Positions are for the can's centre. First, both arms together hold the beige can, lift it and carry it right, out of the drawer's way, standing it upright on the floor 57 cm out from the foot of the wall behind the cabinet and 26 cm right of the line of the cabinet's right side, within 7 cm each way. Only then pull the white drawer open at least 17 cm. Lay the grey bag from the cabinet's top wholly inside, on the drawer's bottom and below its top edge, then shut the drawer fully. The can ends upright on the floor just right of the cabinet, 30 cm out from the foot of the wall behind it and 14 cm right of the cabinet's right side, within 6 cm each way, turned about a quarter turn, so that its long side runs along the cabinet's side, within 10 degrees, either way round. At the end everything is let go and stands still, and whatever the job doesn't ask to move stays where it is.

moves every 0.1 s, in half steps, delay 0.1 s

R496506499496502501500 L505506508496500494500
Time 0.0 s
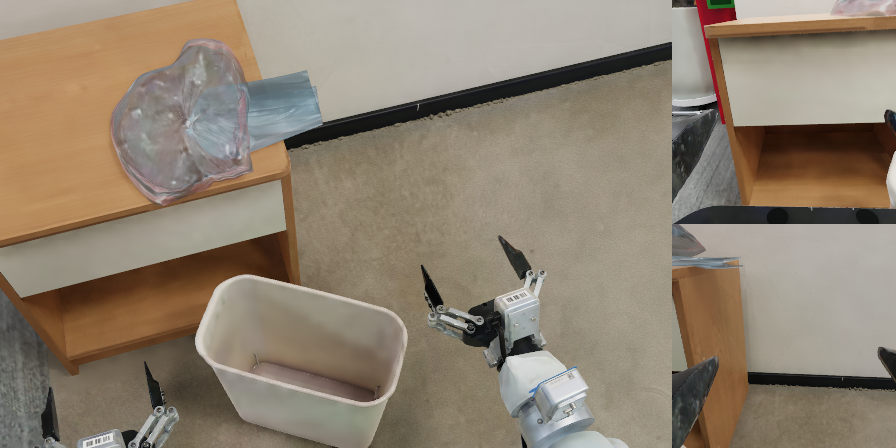C558 R533700371464504593593494536102e592694216 L430701331468506594595504532102e483694174

R492510497491504501500 L509510516491502490500
R482518496480508501492e518502515 L521514535483504481493e453514523
R476526496474510501492e519506524 L529522549478504473493e443522541
R465524491472508500489 L537520561475506470489
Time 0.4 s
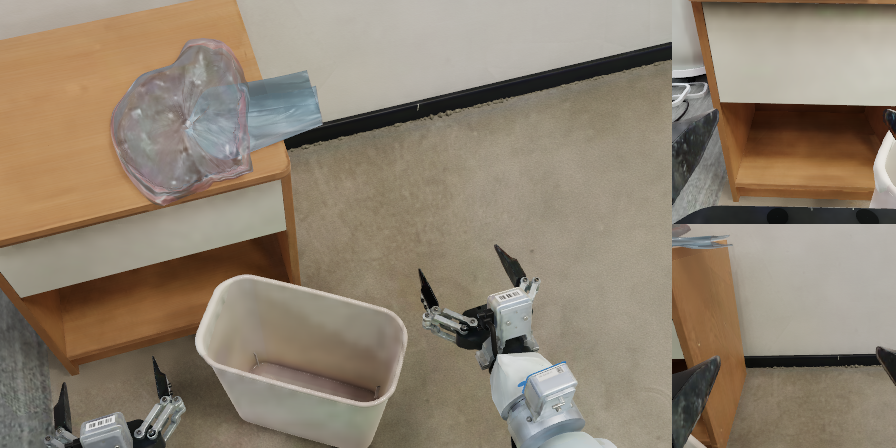C558 R532704370469514594595498531098e592695217 L432707335470520593595497531098e479696178

R467526492470510502493 L537522562474506467493
R467522492470512502490e472518530 L532520563475506470490e469530597
R468524495471512502493e477520540 L529524562472504471493e387516587
R466524490474508501489 L529526553471510481489
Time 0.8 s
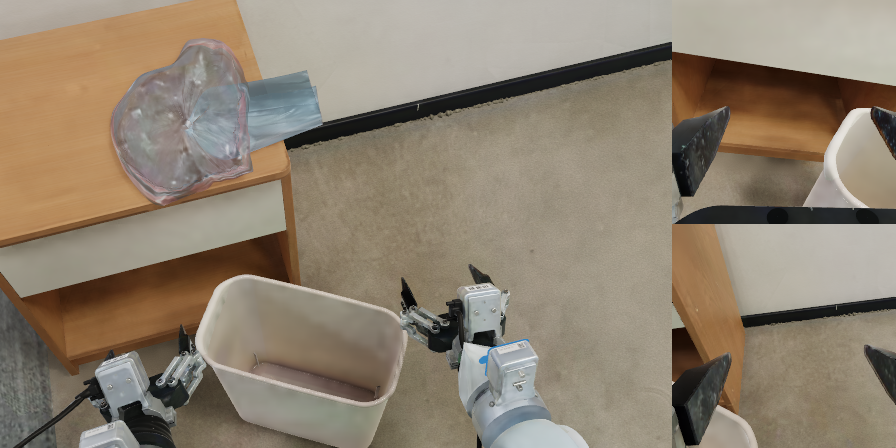C558 R526712368477536590597504523087e586698221 L440714347482545587593479530087e469700194

R468526484471510502492 L532526546471518492492
R472528479473510503486e474512531 L531530531471524504487e303432579
R472524477478508503490e530514564 L530526524472528511490
R477526475479506499487 L524522515476528514487
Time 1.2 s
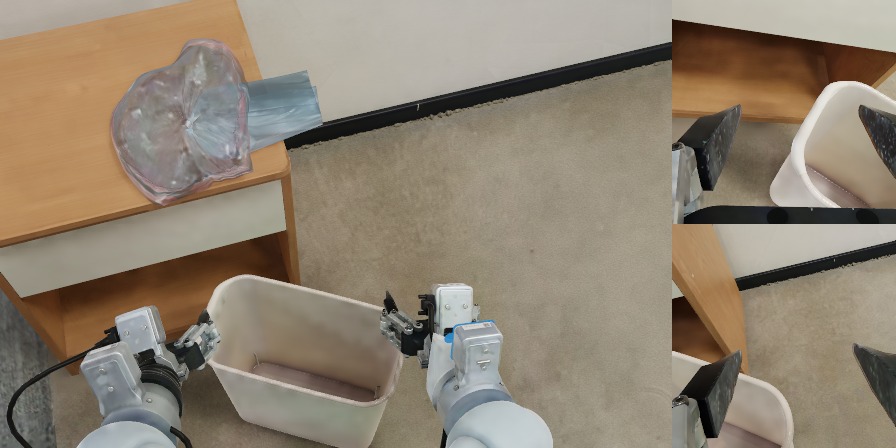C558 R521719364483554582599510513073e580701227 L447720354496564577595478523073e432693210

R479522475484504496491 L519518511479526518491e390410575
R482512485490502498492 L511514506486518514493
R489510490492502499500e517502534 L504506506492512510500
Re515500523 L506508500495506502500e479474518
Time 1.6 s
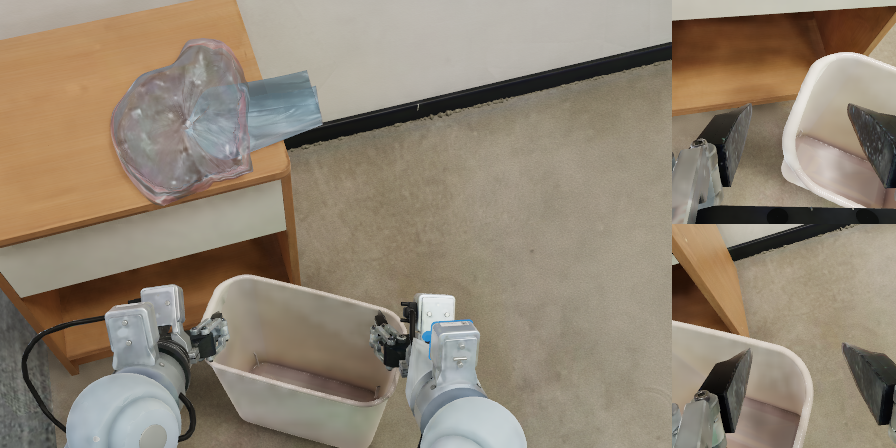C558 R518724359487564576599511508061e586702237 L452723356502573568599488510062e413679222

L497502501
hold
hold
hold
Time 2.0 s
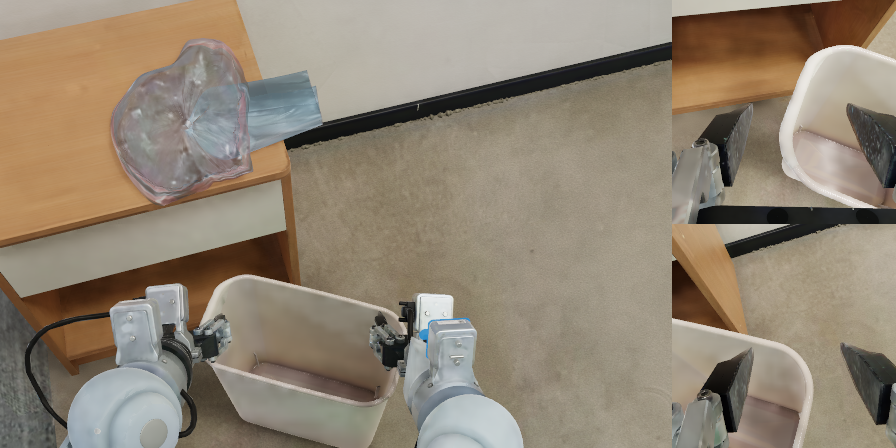C558 R517724359487564576599510508060e588702240 L452724356502574567599489509061e411676224

hold
R499510502 L497510501
R499520502 L500520500
R499542502500496500489e551492529 L499542497499498502488
R501560503500496500489e565488539 L501562496500496500488e485482507
R506564507501496496485 L505568493498496499485e481478510
